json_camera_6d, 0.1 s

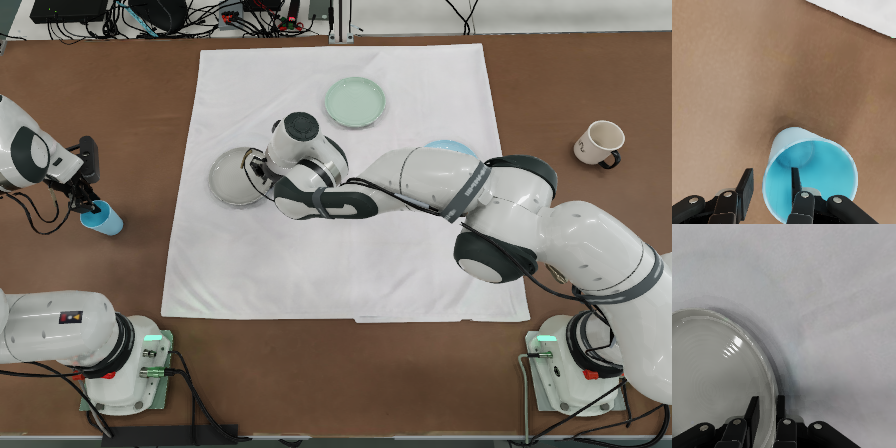R -186 -116 1115, -33 21 92, 85 48 20, 19. L -631 -52 1046, 7 49 87, 33 82 -48, 35. Camera 1018, -2 -38 -93
{"right": {"position": [-0.186, -0.116, 1.115], "rotation": [0.402, -0.850, 0.341, 0.853, 0.483, 0.197], "gripper": 0.019}, "left": {"position": [-0.631, -0.052, 1.046], "rotation": [0.943, -0.315, 0.104, 0.325, 0.815, -0.479], "gripper": 0.035}}

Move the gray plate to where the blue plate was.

{"right": {"position": [-0.180, -0.120, 1.097], "rotation": [0.404, -0.851, 0.336, 0.851, 0.484, 0.203], "gripper": 0.036}, "left": {"position": [-0.629, -0.052, 1.054], "rotation": [0.947, -0.305, 0.101, 0.316, 0.825, -0.468], "gripper": 0.032}}
